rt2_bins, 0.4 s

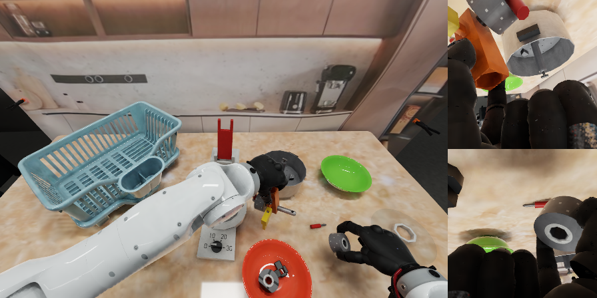R 338 -314 84, 25 56 -79, -89 45 4, 47, tips -14 -124 190, -13 -176 189, -10 -141 106, 3 -138 95, 18 -131 88. L 442 -137 161, -22 -38 -90, 86 -51 0, 25, tips -4 135 182, -2 172 178, -14 141 92, 4 140 85, 17 139 82. Camera 170 -9 615, 70 1 -71, 1 -100 0

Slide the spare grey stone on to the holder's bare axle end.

0 141 152 140 182 107 118 178 128 128 128 128 128 128 128 128 128 128 128 128 128 128 128 128 128 128 128 128 128 239 128 128 128 128 128 128 128 128 128 128 128 128 128 128 128
